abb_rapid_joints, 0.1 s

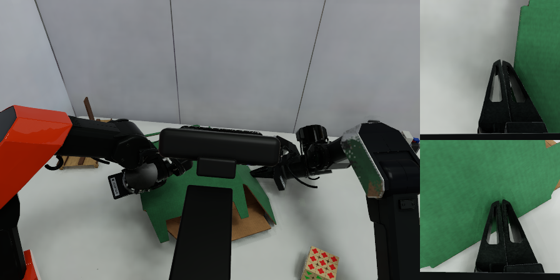R joints 14 129 -77 1 59 -53, 409 -95 26, 9 90 -43, 100 -9 2, 0. L joints -48 100 -72 52 43 -78, 269 199 94, 52 39 -76, 56 -82 -3, 0. Camera -154 -37 593, 77 10 -63, 13 -99 0
T_ROB_R: MoveAbsJ [13.8,129.2,-76.5,1.3,59.2,-52.9], vmax, fine, tool0;
T_ROB_R: g_MoveTo 0.0;
T_ROB_L: MoveAbsJ [-48.1,100.3,-71.8,52.1,42.8,-78.2], vmax, fine, tool0;
T_ROB_L: g_MoveTo 0.0;

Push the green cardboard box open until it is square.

T_ROB_R: MoveAbsJ [14.6,129.7,-76.3,2.0,59.1,-52.8], vmax, fine, tool0;
T_ROB_L: MoveAbsJ [-49.3,103.3,-78.9,55.1,42.3,-79.3], vmax, fine, tool0;
